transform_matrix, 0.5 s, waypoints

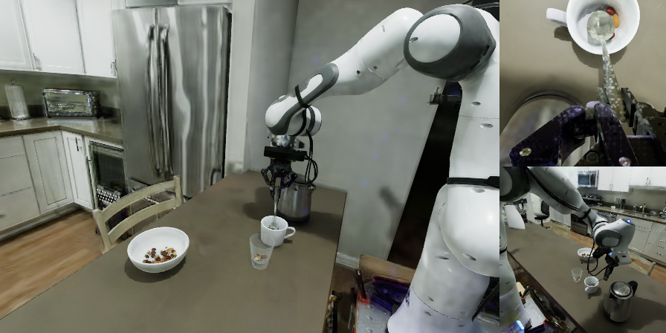R 461 -225 143, -4 16 -99, 95 32 1, 19. Camera 228 555 530, 38 -86 -34, -90 -43 8
matrix: -0.319 0.947 -0.044 0.461 0.933 0.322 0.159 -0.225 0.165 0.010 -0.986 0.143; gripper: 0.019

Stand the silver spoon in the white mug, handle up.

matrix: -0.318 0.947 -0.052 0.461 0.934 0.322 0.155 -0.225 0.164 0.001 -0.987 0.144; gripper: 0.050
